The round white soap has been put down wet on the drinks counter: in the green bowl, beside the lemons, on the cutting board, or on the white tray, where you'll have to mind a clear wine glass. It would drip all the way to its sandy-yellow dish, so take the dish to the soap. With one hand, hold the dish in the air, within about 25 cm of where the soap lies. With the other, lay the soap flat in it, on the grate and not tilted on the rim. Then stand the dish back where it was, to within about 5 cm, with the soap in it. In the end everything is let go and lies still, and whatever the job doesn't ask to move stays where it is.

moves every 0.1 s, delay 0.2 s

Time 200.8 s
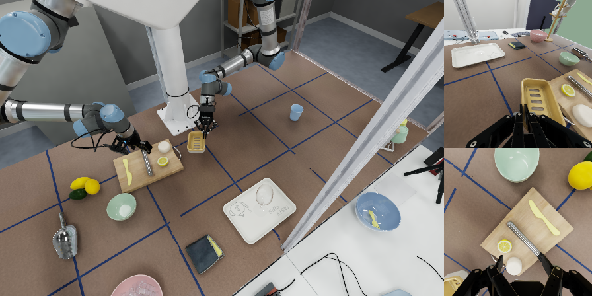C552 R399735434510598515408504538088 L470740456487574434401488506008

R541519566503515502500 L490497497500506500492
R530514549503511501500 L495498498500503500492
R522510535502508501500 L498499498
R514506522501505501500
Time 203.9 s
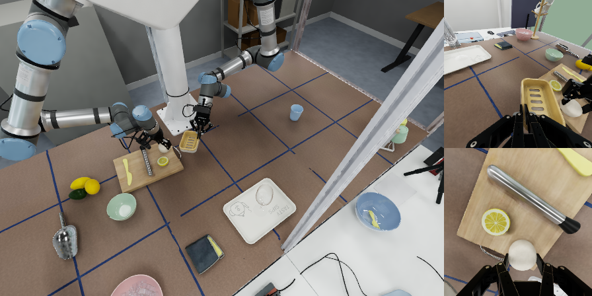C552 R414758456511598516416500555065 L465739455481574435402488516008

R499481499
R498460499500497500490
R500440500500494500490
R508422498500487500490
R517408497500481500490
R543421492500477500490
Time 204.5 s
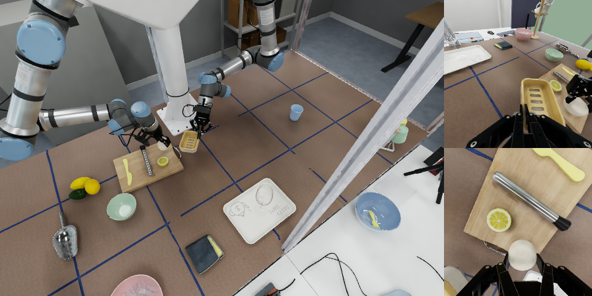C552 R414748456510598517415500552065 L465739455481574435402488516008

R568437489500474500490
R585461486500475500490
R597478484500476500490
R591490485500480500490
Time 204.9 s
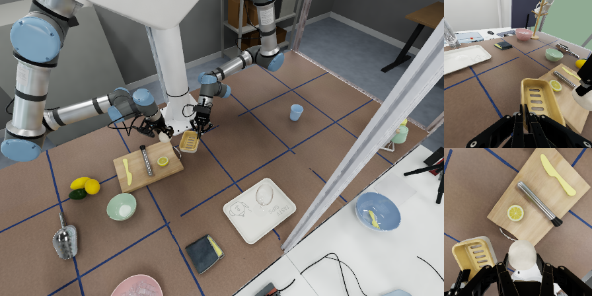C552 R425731454507598518406500535065 L465739455481574435402488516008

R583496486500483500490
R562498489500487500490
R545499492500491500490
R528499495500494500490
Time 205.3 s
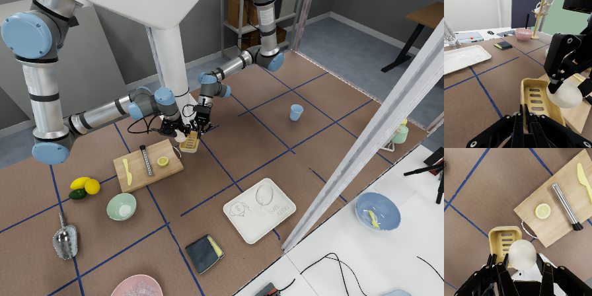C552 R446729451504598519402500519065 L465739455481574435402488516008

R516499497500497500490
R508499498
R504499498
R502499499
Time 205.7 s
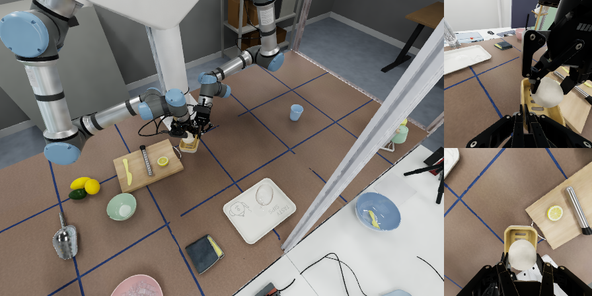C552 R453729450503598519401500514065 L465739455481574435402488516008

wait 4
R499506498
R498513497
R498519497
R498524497
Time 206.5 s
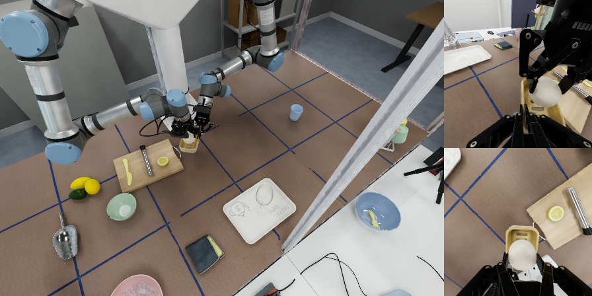C552 R453729450503598519401500514065 L465739455481574435402488516008

R498522499
R498520500
R498514500
R499510500
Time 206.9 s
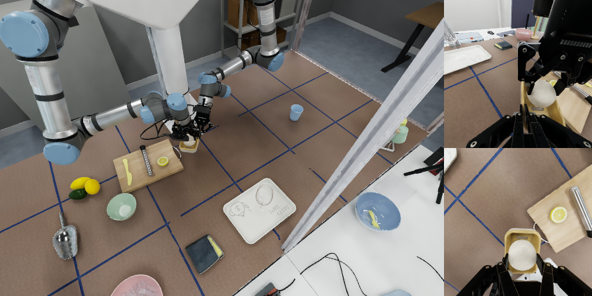C552 R453734449503598519401500514065 L465739455481574435402488516008

R499506500
R499504501
R499502501
R499502501
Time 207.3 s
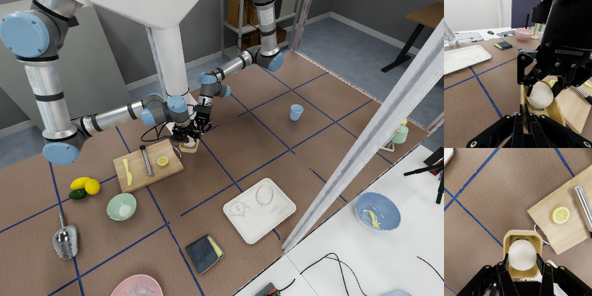C552 R453736449503598519401500514065 L465739455481574435402488516008

R499501501
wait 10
R500499500499500500523
R500499500499500500523
R500498500499500500523
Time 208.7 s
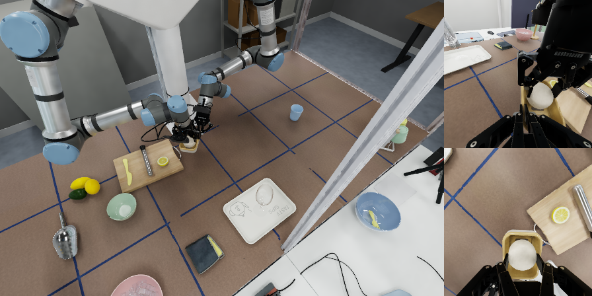C552 R453736449503598519401500514065 L465739455481574435402488516008

R500498500500500500523
R500488500500500500522
R501478500500500500505
R499460491
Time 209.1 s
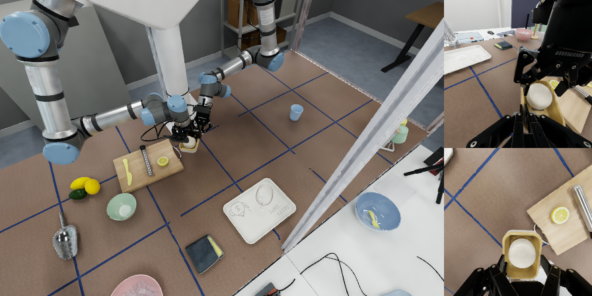C552 R453736449503598518401500514085 L465739455481574435402488516008

R498445482
R496444470
R494448460
R495461463
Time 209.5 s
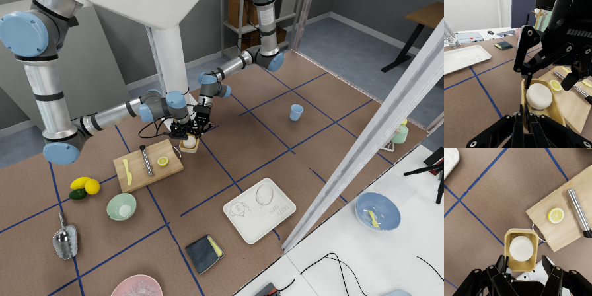C552 R452727447502598518401500514088 L465739455481574435402488516008

R496472469
R497483479
R499490488
R500494493
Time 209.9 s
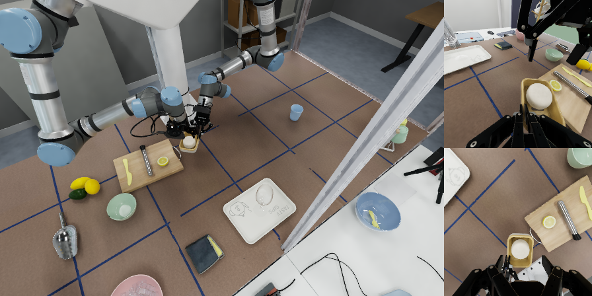C552 R451718438502598518401500514088 L465739455481574435402488516008

R500497496
R500498498
R500498499
hold
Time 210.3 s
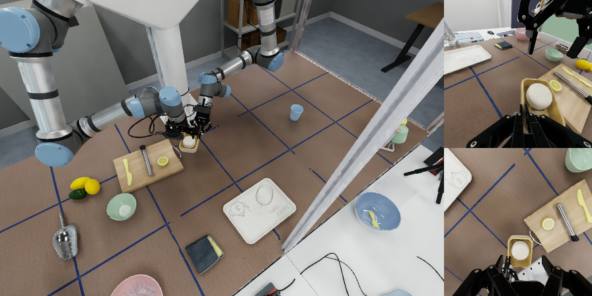C552 R451717437502598518401500514088 L465739455481574435402488516008

hold
L508500502500496500492
L515501503500492500492
L530502505500483500492
L542504508500476500492
L557505510500467500492
L569506512500460500492
L578506513500455500492
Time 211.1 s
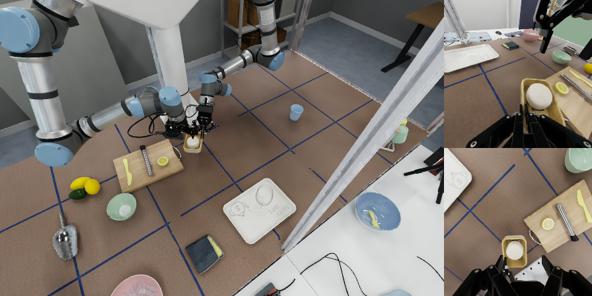C552 R451716437502598518401500514088 L471739456488574433401488504008

L583506514500452500492
L586506513499450500492
L588506513499450499492
L590505511499449499492
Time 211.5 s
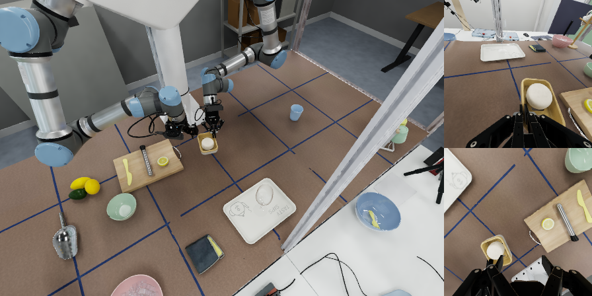C552 R451716437503598518401500514088 L491741459515574435407488464008

L591505510499449499492
L594505509499449499492
L596504508499449499492
L598505507499449500492
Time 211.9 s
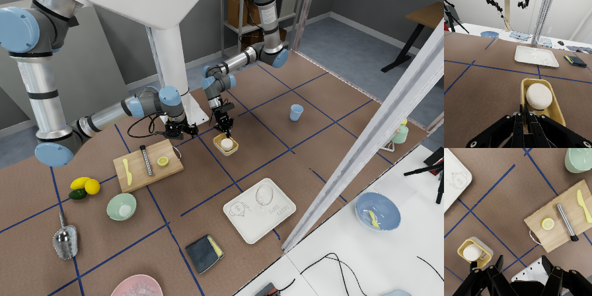C552 R451716437503598518401500514088 L512743461541574447430488429008

L600506506499448500492
L601506505499448500492
L600506504500448499492
L600506503500448499492
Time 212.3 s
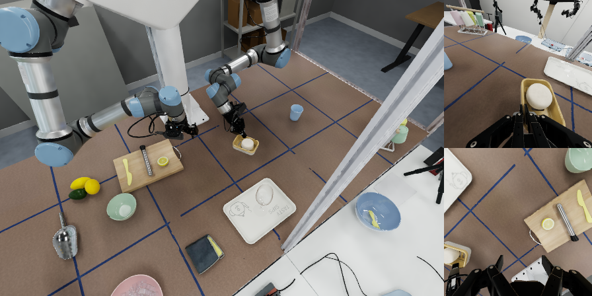C552 R451716437503598518401500514088 L533745463557574465461487409008

L599506502500448499492
L591513501500450499492
L583519501499452500492
L564531500499464500492
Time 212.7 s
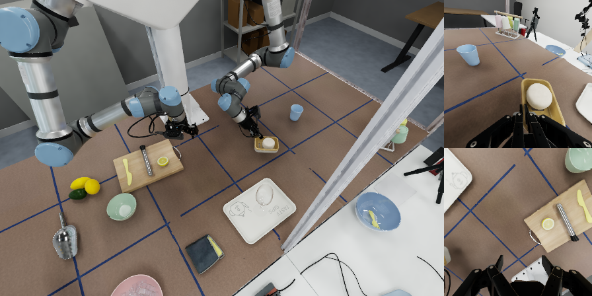C552 R451716437503598518401500514088 L559747463567574496507488401008

L548541500500476500492
L531541500500486500492
L519538499500493500492
L510529500500497500492
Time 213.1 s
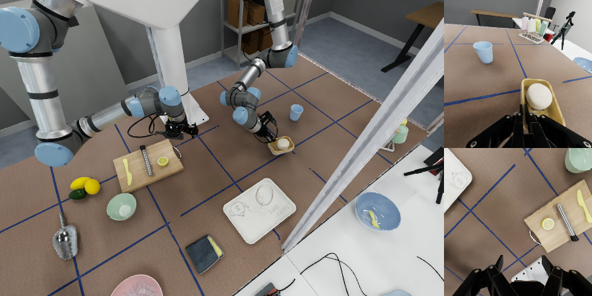C552 R451716437503598518401500514088 L574754463566574514535487407008

L506522500
L503514500
L501509500
L499505500
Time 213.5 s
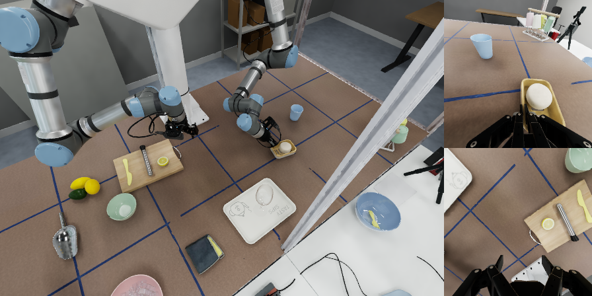C552 R451716437503598518401500514088 L577761463565574516537487408008

L499503500
L499502500
hold
hold
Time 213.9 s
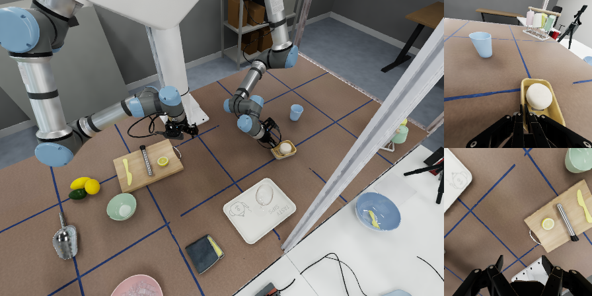C552 R451716437503598518401500514088 L577762463565574516537487408008

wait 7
L498501501500500500514
L497501502500500500512
L497501501500500500512
L496501501501500500512
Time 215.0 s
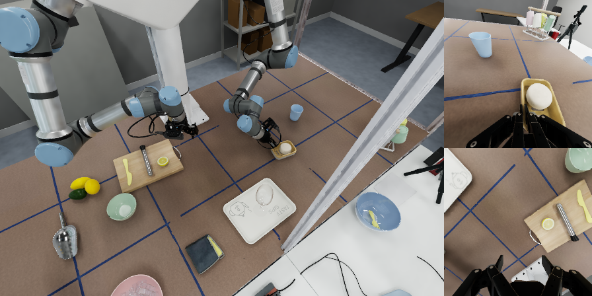C552 R451716437503598518401500514088 L577762463566574516537487408008

L496493501
L495485500
L492474499500500500540
L489465498500500500540
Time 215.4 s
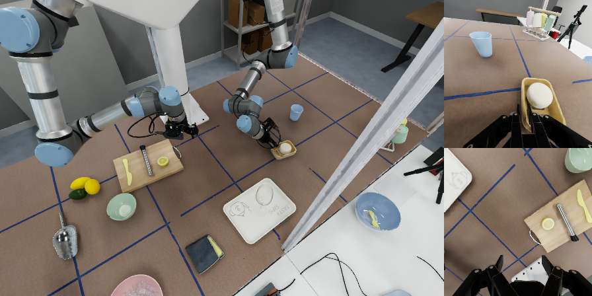C552 R451716437503598518401500514088 L576762463566574516537487408020

L484454496500500500540
L480446494500500500540
L478445494500500500527
L477446494500500500513
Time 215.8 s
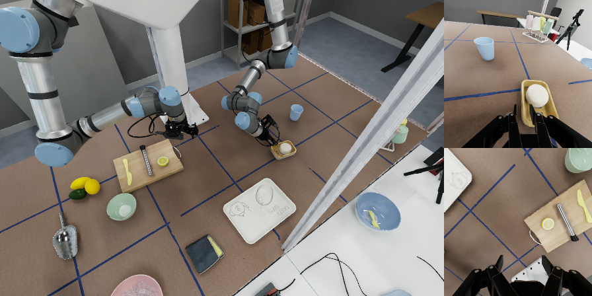C552 R451716437503598518401500514088 L573754463566574516537487408047

L482457495
L486467496
L492479498
L496487499
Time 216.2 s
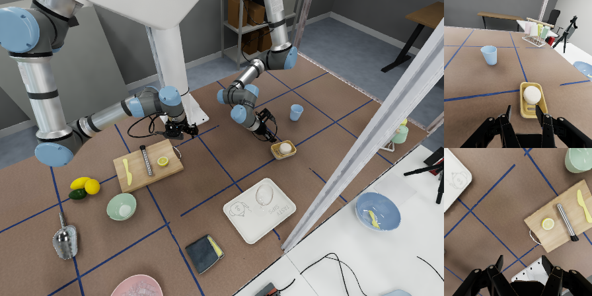C552 R451716437503598518401500514088 L568742461566574516537487408060

L498492499
L499495499
L500496499
L500497500
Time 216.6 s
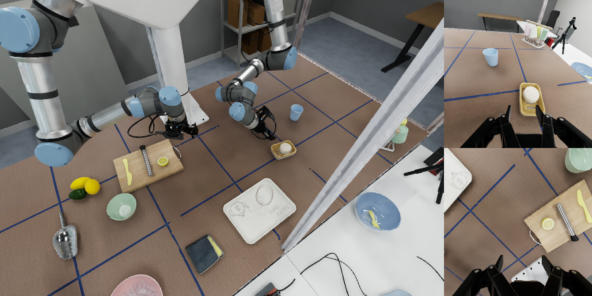C552 R451716437503598518401500514088 L566740461566574516537487408060

L501497500
L501498500
hold
hold
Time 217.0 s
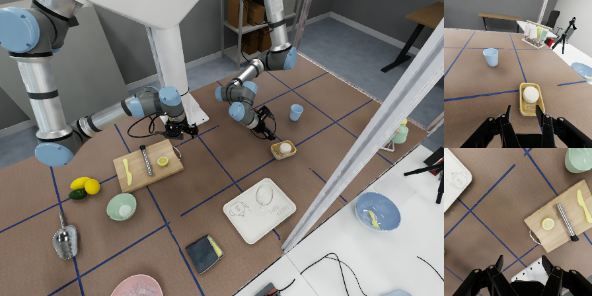C552 R451716437503598518401500514088 L566739461566574516537487408060

hold
hold
hold
hold
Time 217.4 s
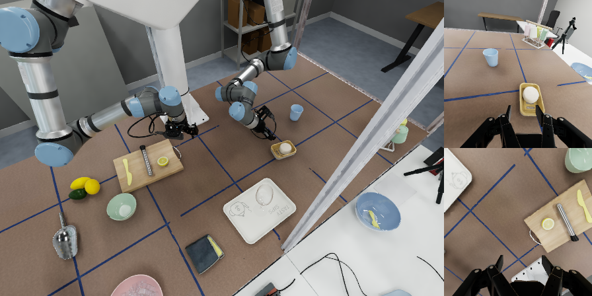C552 R451716437503598518401500514088 L566739461566574516537487408060

hold
hold
hold
hold
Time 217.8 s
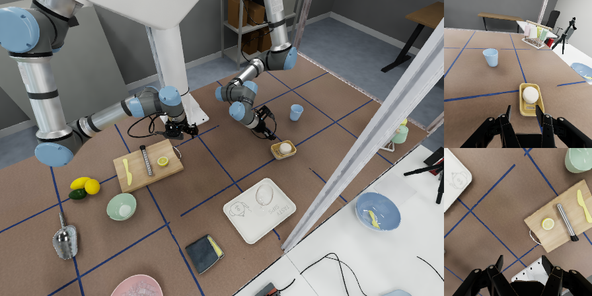C552 R451716437503598518401500514088 L566739461566574516537487408060

done
